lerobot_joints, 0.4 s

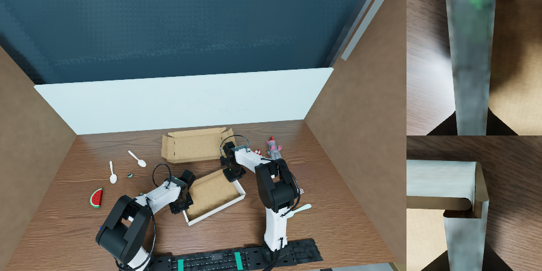R joints 14 116 77 -53 0 -6, 348 -165 22, -3 -1 -100, 34 -94 0, 8. L joints -33 98 53 -46 1 -53, 223 106 21, -2 1 -100, 35 -94 -1, 8. Camera -45 9 872, 65 -4 -76, -8 -100 -2
{"right_j1.pos": 14.5, "right_j2.pos": 116.4, "right_j3.pos": 77.5, "right_j4.pos": -53.0, "right_j5.pos": 0.2, "right_j6.pos": -6.2, "right_grip.pos": 9, "left_j1.pos": -33.2, "left_j2.pos": 97.9, "left_j3.pos": 52.6, "left_j4.pos": -46.2, "left_j5.pos": 1.2, "left_j6.pos": -52.6, "left_grip.pos": 9}

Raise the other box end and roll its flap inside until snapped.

{"right_j1.pos": 16.5, "right_j2.pos": 107.5, "right_j3.pos": 66.2, "right_j4.pos": -50.2, "right_j5.pos": 0.1, "right_j6.pos": -2.0, "right_grip.pos": 0, "left_j1.pos": -36.1, "left_j2.pos": 92.3, "left_j3.pos": 46.5, "left_j4.pos": -47.5, "left_j5.pos": 0.9, "left_j6.pos": -52.2, "left_grip.pos": 0}
